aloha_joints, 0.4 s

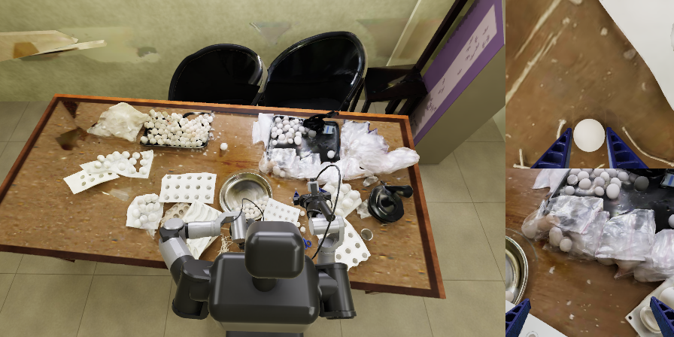R joints -11 -7 -6 -139 -14 86 -93, 442 -212 232, 82 13 -56, 17 -99 2, 103. L joints -51 43 -71 -114 51 86 66, 242 110 21, 0 0 -100, -85 -53 0, 30. Camera -90 9 1426, 48 3 -88, 1 -100 -2
[-0.885, 0.743, -1.230, -1.990, 0.887, 1.503, 1.146, 0.29, -0.190, -0.124, -0.097, -2.427, -0.238, 1.506, -1.629, 1.00]

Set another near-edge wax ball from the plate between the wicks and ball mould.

[-0.907, 0.761, -1.201, -2.035, 0.925, 1.540, 1.134, 0.29, -0.190, -0.124, -0.097, -2.427, -0.238, 1.506, -1.629, 1.00]
